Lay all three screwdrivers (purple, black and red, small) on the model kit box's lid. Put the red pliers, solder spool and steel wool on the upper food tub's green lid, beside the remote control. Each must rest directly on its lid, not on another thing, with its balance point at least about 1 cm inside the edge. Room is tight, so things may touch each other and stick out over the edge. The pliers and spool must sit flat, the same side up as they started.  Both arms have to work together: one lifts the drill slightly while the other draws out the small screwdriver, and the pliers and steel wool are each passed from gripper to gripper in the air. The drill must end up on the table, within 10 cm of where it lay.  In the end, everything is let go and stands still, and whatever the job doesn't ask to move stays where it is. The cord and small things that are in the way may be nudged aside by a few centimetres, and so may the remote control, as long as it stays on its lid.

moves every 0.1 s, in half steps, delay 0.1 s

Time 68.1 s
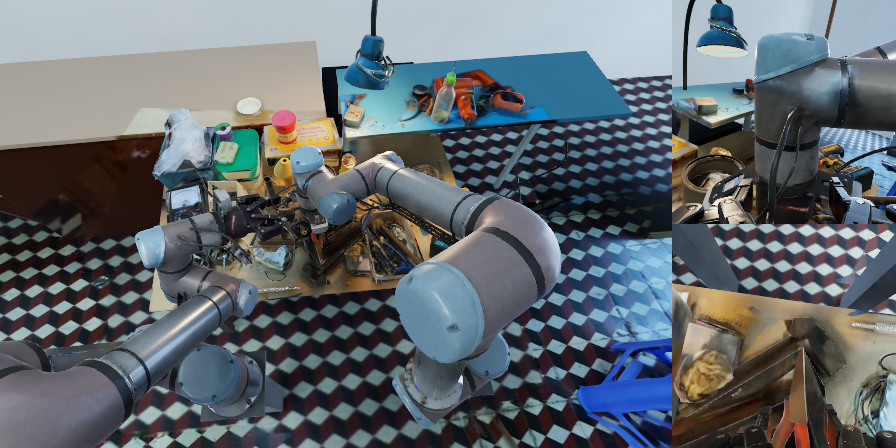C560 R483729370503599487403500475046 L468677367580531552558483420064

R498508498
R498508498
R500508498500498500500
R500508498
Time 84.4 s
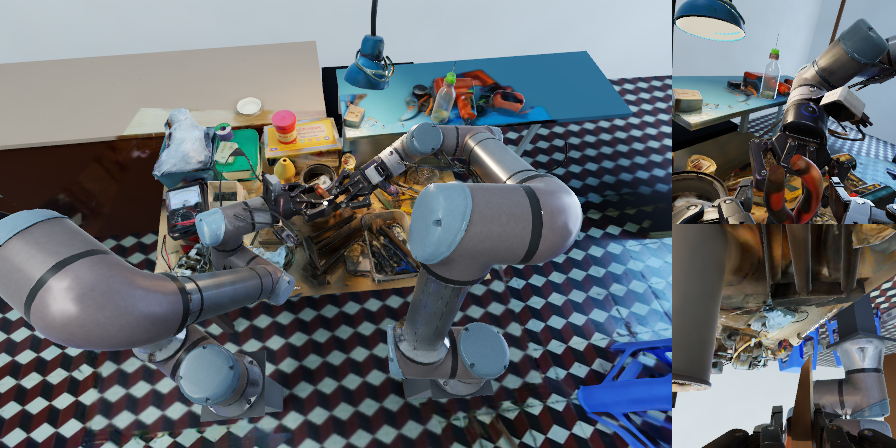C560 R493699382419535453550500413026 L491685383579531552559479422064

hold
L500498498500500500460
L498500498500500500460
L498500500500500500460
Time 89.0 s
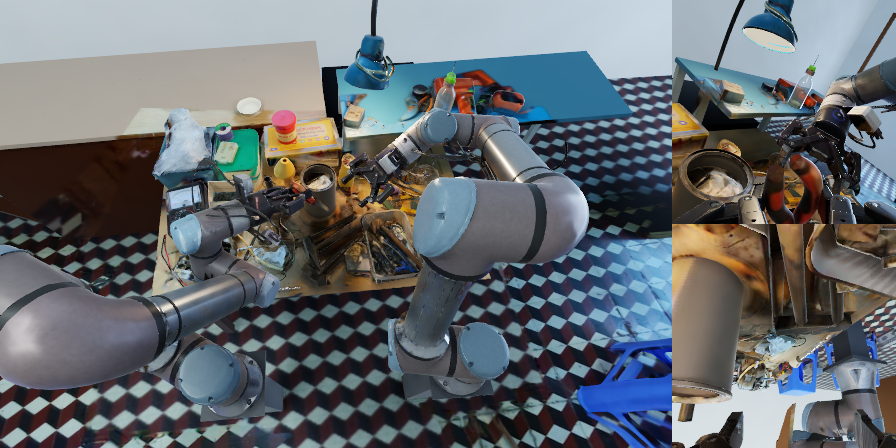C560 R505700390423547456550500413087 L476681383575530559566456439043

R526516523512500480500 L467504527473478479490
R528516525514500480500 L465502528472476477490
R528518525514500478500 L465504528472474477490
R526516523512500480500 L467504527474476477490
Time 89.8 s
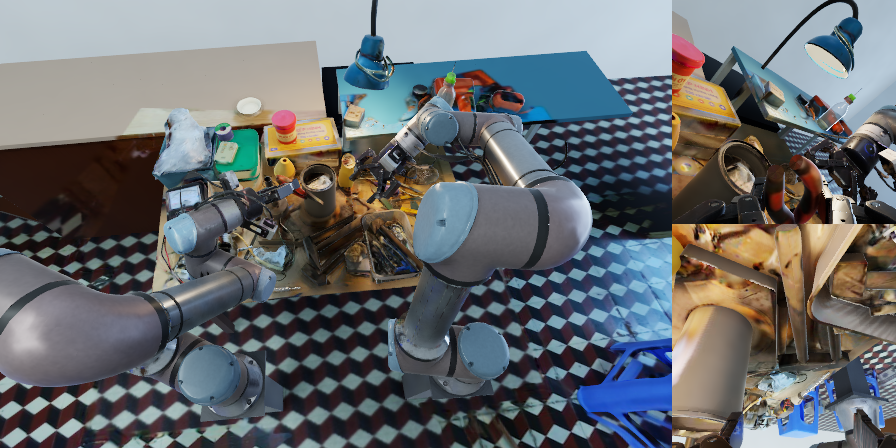C560 R512704396433563461550501414087 L468682389568531567565432466043

R528518523514500480500 L465504528472474477490
R525516521511500482500 L467504527474476477490
R527518521512500480500 L467504529472476477490
R527518521512500480500 L465502528472476477490
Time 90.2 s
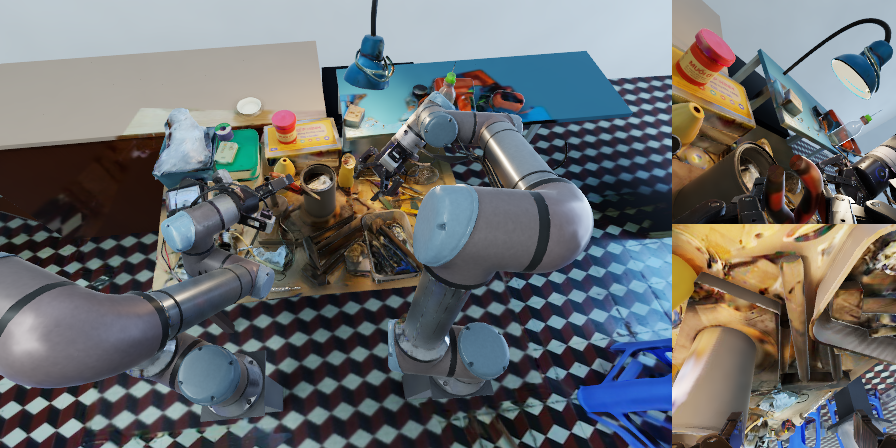C560 R515706399438571465550501414087 L464683392564533570561423481043

R525518521512500480500 L467502527474478477490
R527518521512500480500 L465502526472476477490
R526518523514500478500 L465502528472474475490
R525518521512500480500 L467502527474476477490
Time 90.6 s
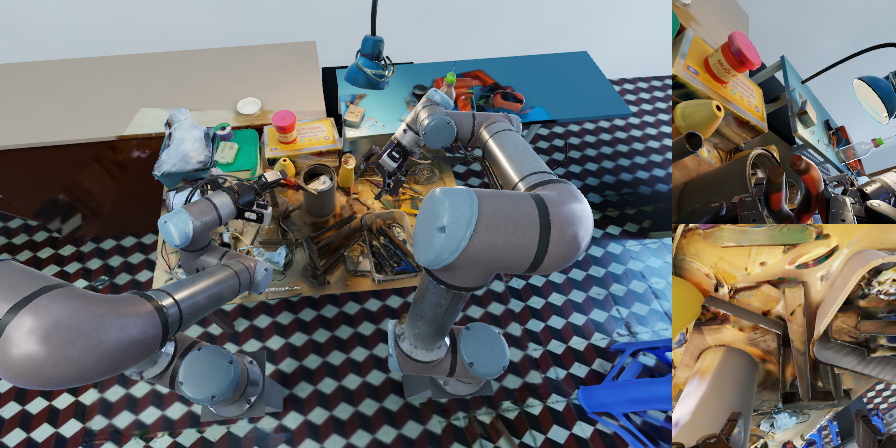C560 R518709401445577468551501414087 L460683395560535572554416496043

R527518521512500480500 L467502527472474477490
R528518523512500480500 L465504528472474477490
R525516521511500482500 L469504527474476477490
R527518521512500480500 L467504529472476477490
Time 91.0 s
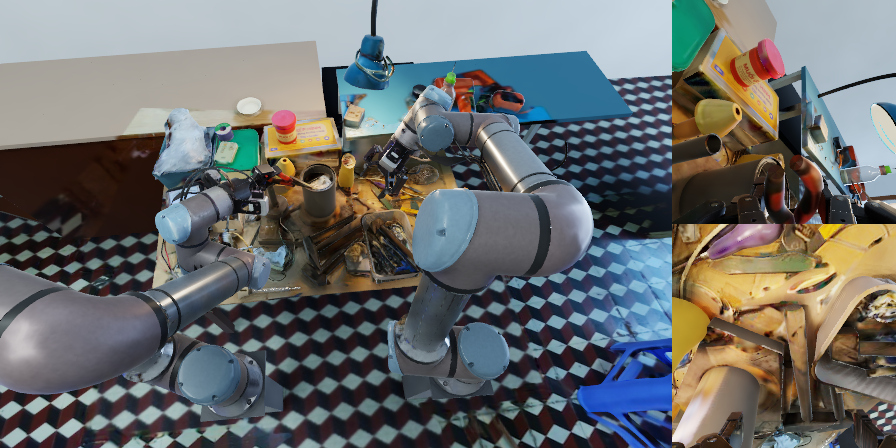C560 R522711404452583472551501414087 L456684398556538573545412512043

R527518521514500478500 L467504529472474475490
R525516521512500480500 L469504527474476477490
R527516521514500480500 L467506529472476477490
R528518523514500480500 L466506531470474476490
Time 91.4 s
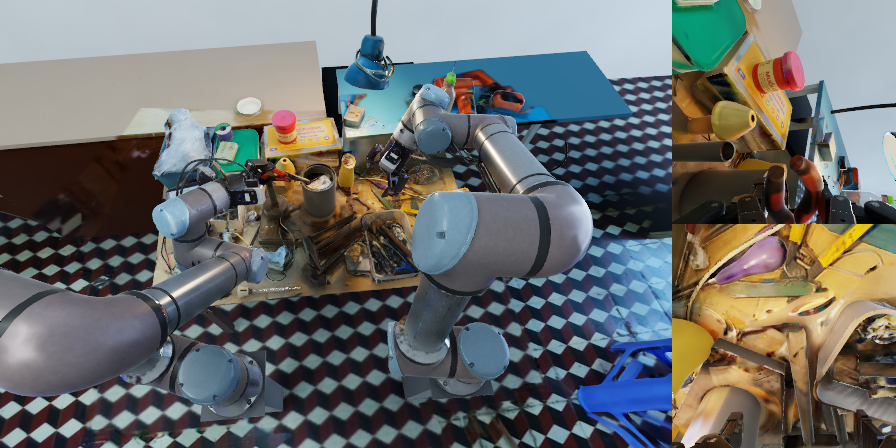C560 R525713407459588477551501414087 L452685402553542574535410526043

R527516521511500482500 L469506527474476477490
R527516521512498480500 L468508529472476477490
R528518523512498478500 L468508531472474477490
R525516521512500480500 L470508529474476477490
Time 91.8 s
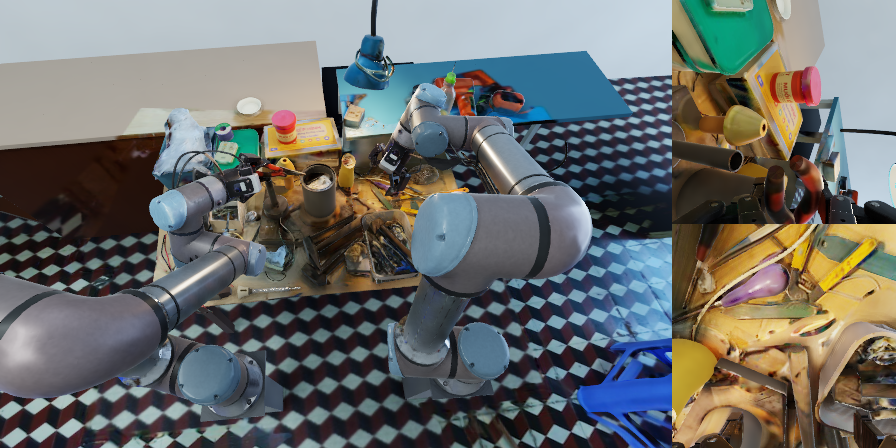C560 R528715410466592481551501414087 L448685405549546574523411540043

R527518521512500480500 L470510531472476477490
R529520521512500480500 L468510531470474476490
R525518521511500482500 L470510529474476477490
R527518521512500480500 L470512529472476477490
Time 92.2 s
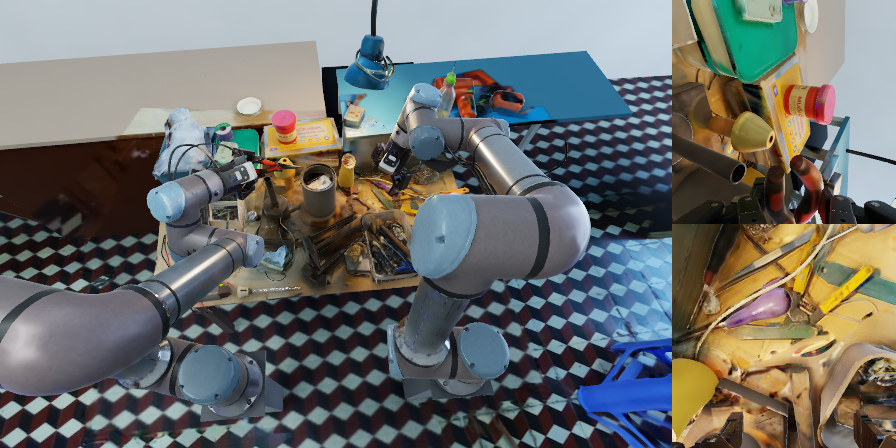C560 R531717412474595485552501414087 L445686408547549574511414550043

R528518523512500480500 L470512531470474474490
R525518521512500480500 L473512528474476477490
R527518521512500480500 L472512530472476477490
R529518521512500480500 L472512532472474477490
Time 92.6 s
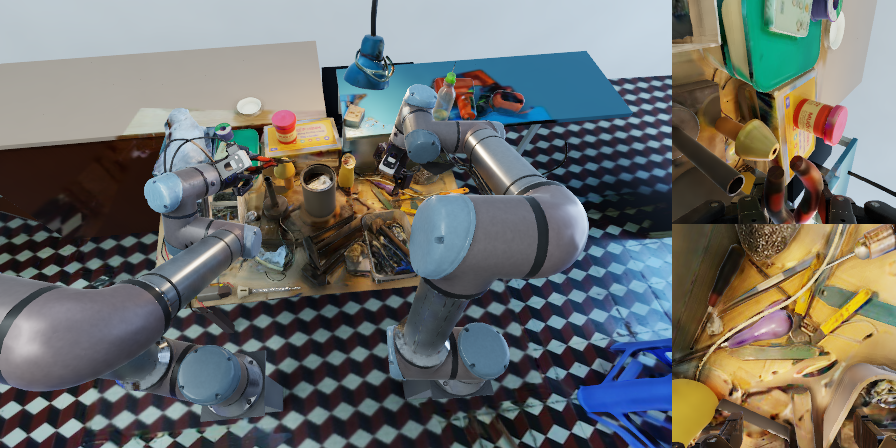C560 R535719415483598491552501415087 L441688412544554572496421562043

R527518521511500482500 L474512530473476479490
R529518521512500480500 L472514532472476477490
R528518523514500478500 L472514532470474476490
R527516521512500480500 L474514530474476477490
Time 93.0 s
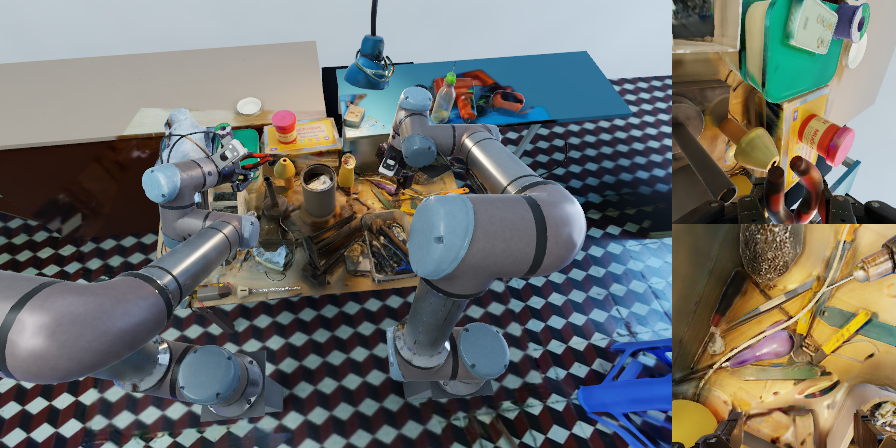C560 R538721418491599496552501415087 L438689415542558570482430569043

R527518521512500480500 L472514532472476477490
R528518523512500480500 L472514532472474475490
R525516521511500482500 L474514530474478477490
R527518521512500480500 L474514532472476477490
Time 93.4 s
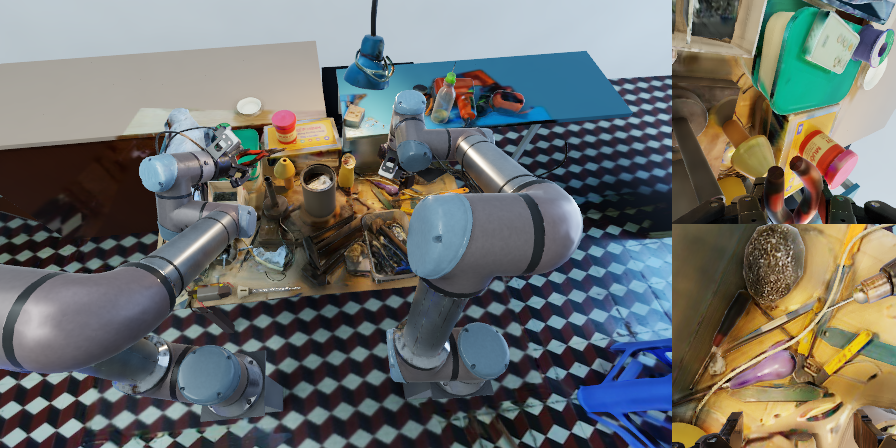C560 R542723421500600501552501415087 L434691419541562567468441574043

R529518521512500480500 L472514532470476476490
R527516521512500480500 L474514530473476479490
R527518521512500480500 L474514532472476477490
R528518523514500480500 L472516532472474477490
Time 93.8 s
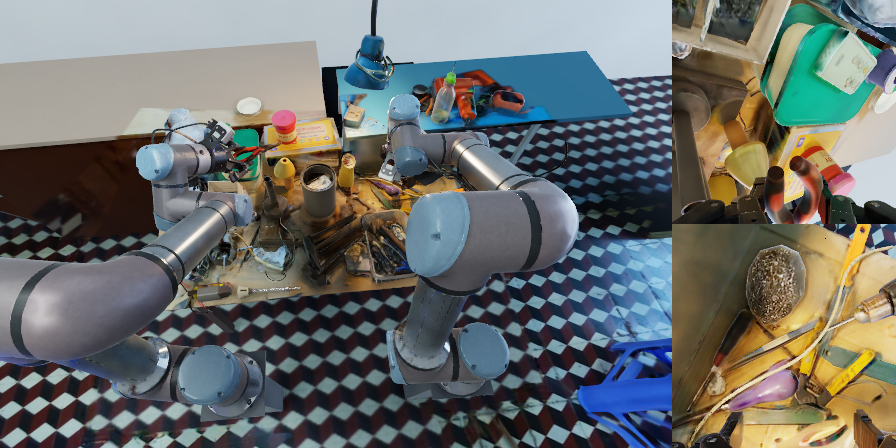C560 R545725423508600506553501415087 L431692422540566564456453577043

R527518521512500480500 L474514532472474477490
R528518523514500478500 L472516532470474474490
R530518524514500478500 L472518534470474474490
R528516523512500478500 L472518532470476476490
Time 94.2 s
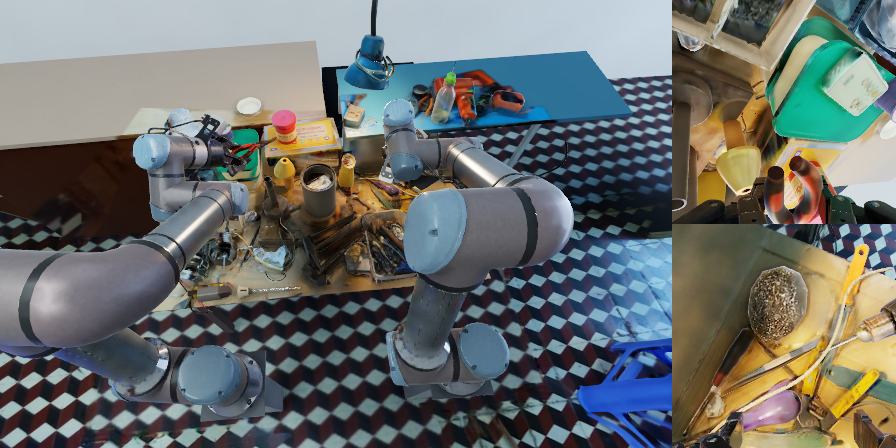C560 R549727426516598511553501415087 L428694426541569560444467576043

R530516524512500478500 L474522532472476477490
R530518524514500478500 L474526530472476477490
R532518526514500476500 L474530530474476477490
R526516523512500480500 L479528525477480482490
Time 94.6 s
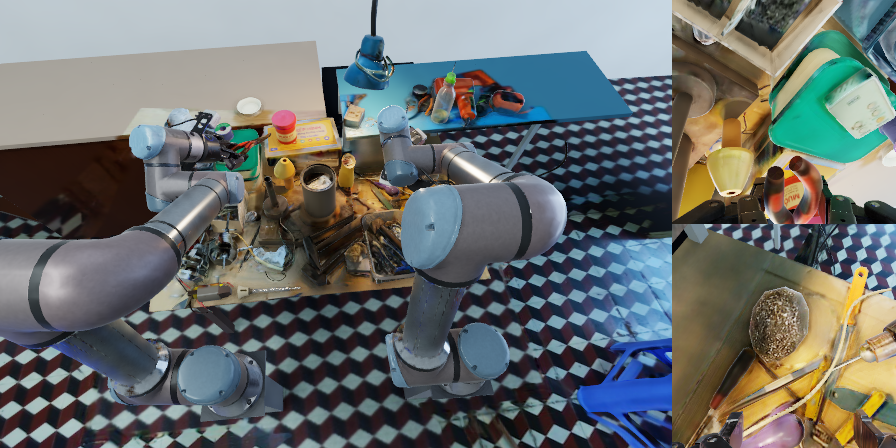C560 R552729429525595517553501415087 L425697429542572555434483573043

R526514523512500480500 L482532523480482484490
R526514523512500480500 L484534520482486487490
R526514523512498480500 L487536518486488487490
R523512518511498484500 L489532514488490490490
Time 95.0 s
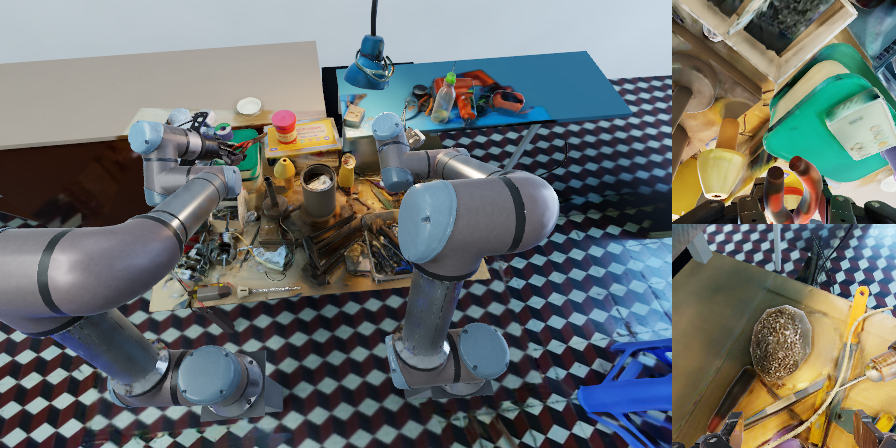C560 R556731432534592521553500415087 L422700432543574552427494568043

R521510518509498483500 L492532509491492492490
R519510518509500485500 L495532507495494495490
R519508518509500485500 L497530504
R517508517508500487500 L497530504
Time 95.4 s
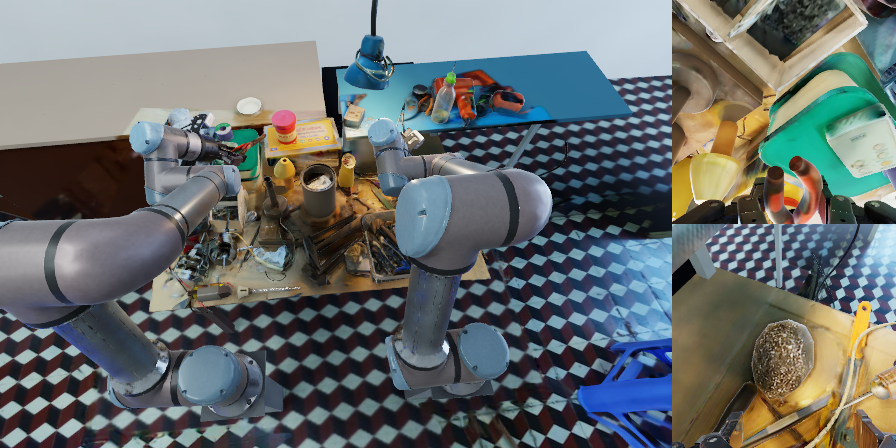C560 R558732434539588525553500415087 L421703433544574551425499566043

R518508515508500487500 L498530502
R516506513506500489500 L500528502
R514506513506500489500 L500526500
R512506510506500491500 L500524500
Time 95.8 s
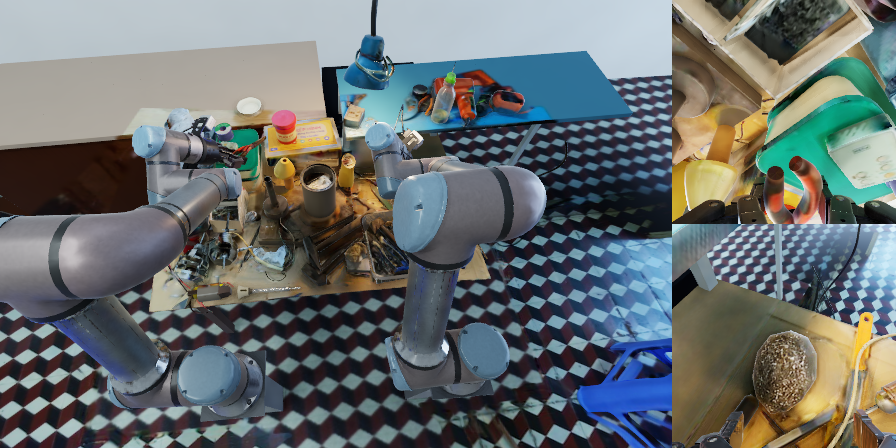C560 R561733437545585528553500415087 L421707434544574551424499565043

R510506510506500491500 L500522500
R508506510505500493500 L500520500
R509504508503500492500 L500518500
R507504507503500492500 L500516502
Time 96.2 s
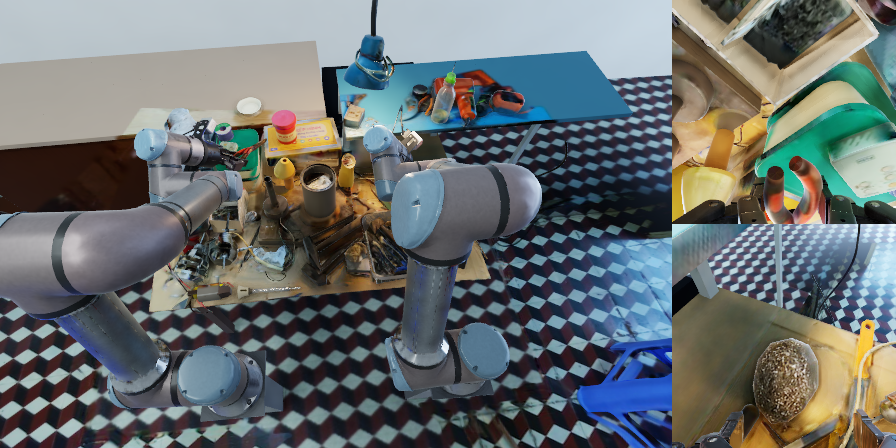C560 R562733438548582530553500415087 L421709433544574551424499565043

R507504505503498494500 L500514502
R505502505 L500514502
R505502505503498496500 L500512500
R505502505 L500512500
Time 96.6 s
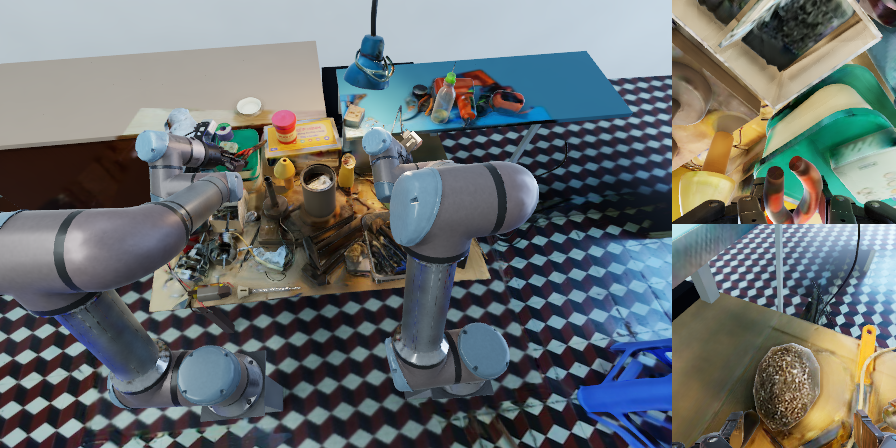C560 R563734439550581531553500416087 L421710434544574551424499565043

R505502505503500496500 L500512500
R505504505 L500512500
R505504505503500494500 L500512500
R505504505 L500512500
